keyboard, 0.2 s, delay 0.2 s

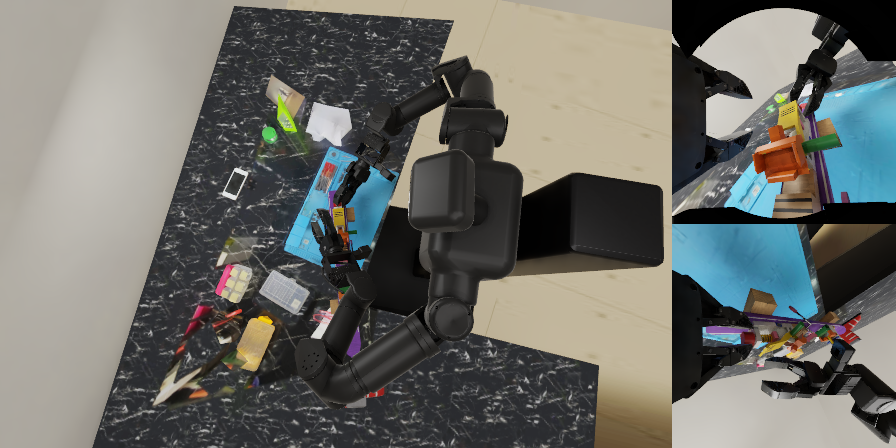R 10 1171 307, -52 37 -77, -54 -84 -3, 30. L -64 1114 241, -38 42 83, -31 79 -54, 65. Camera 1259, 0 98 19, 100 0 0

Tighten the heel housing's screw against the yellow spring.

R> r1 l5 x11
